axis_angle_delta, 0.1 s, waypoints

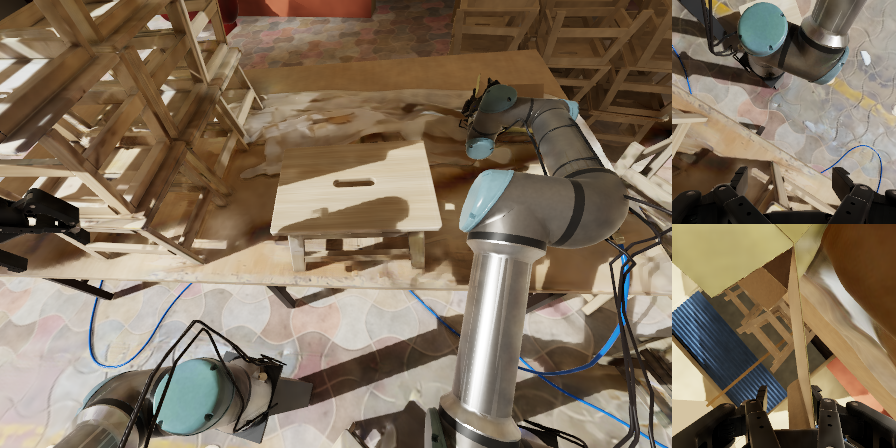R 1047 -245 164, 100 -8 1, 6 64 -76, 48. L 149 504 419, 3 3 -100, -64 77 0, 88. Camera 71 4 750, 50 20 -84, 22 -97 -10

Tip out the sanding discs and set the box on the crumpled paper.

right position: -2.3 0.2 0.3; rotation: 0.33 -0.93 -0.15 0.2; gripper: 4.8
left position: 0.0 -0.1 0.0; rotation: 0.53 0.01 -0.85 0.2
